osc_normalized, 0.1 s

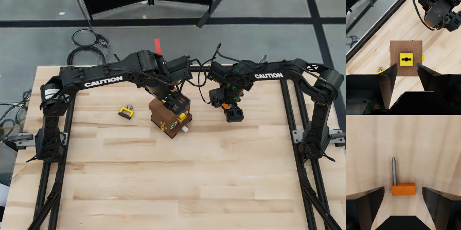R 188 -186 17, -1 5 -100, -100 -9 0, 58. L 137 48 192, 19 -18 -97, -69 -72 0, 42. Camera -309 19 1022, 42 1 -91, -1 -100 -1

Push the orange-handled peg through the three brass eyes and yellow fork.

[0.001, 0.002, -0.003, 0.000, 0.000, 0.000, -0.37, 0.000, 0.000, 0.000, 0.000, 0.000, 0.000, -0.06]
